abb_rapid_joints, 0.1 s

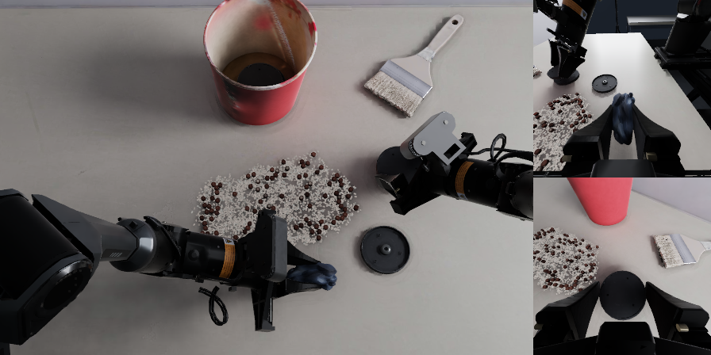R joints -4 109 -41 -80 -32 42, 369 -208 42, 49 49 -72, 69 -73 -3, 74. L joints -41 119 -41 59 -52 -17, 194 -64 52, -1 -88 -47, -100 2 -1, 26. Camera -2 -8 850, 40 1 -92, 0 -100 -1
T_ROB_R: MoveAbsJ [-3.9,108.6,-40.5,-80.3,-31.9,41.8], vmax, fine, tool0;
T_ROB_R: g_MoveTo 73.6;
T_ROB_L: MoveAbsJ [-41.5,118.6,-40.8,58.9,-51.8,-17.3], vmax, fine, tool0;
T_ROB_L: g_MoveTo 25.7;

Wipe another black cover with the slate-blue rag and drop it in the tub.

T_ROB_R: MoveAbsJ [-3.4,99.4,-40.9,-90.2,-30.8,57.4], vmax, fine, tool0;
T_ROB_R: g_MoveTo 32.2;
T_ROB_L: MoveAbsJ [-44.9,106.8,-36.1,52.1,-47.8,-22.0], vmax, fine, tool0;
T_ROB_L: g_MoveTo 0.0;
